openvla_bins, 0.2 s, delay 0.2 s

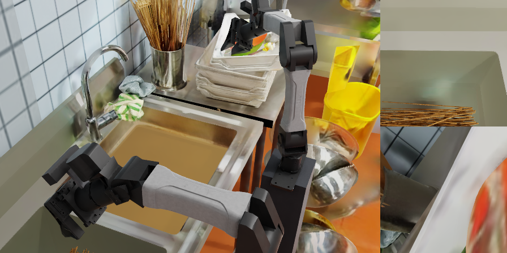R 136 -277 1705, -63 15 76, 77 26 59, 40. L -246 207 1014, -70 32 64, 40 -57 72, 72. Camera 1287, 0 -79 -62

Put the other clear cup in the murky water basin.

128 127 127 128 128 128 122 128 128 128 128 128 128 252
